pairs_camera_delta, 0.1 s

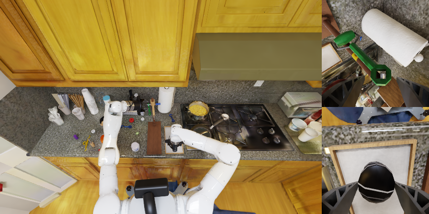R 108 313 1133, 3 50 87, -100 -6 7, 50. L -104 -14 1114, 68 -7 73, -4 -100 -5, 46. Camera 1111, -1 -68 -74

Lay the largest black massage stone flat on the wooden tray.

R: position x=-1 y=-7 z=-6 rotation rx=-0.1 ry=+0.0 rz=+0.0 grip=-43 | L: position x=-7 y=+1 z=-7 rotation rx=-0.1 ry=+0.0 rz=-0.1 grip=+1
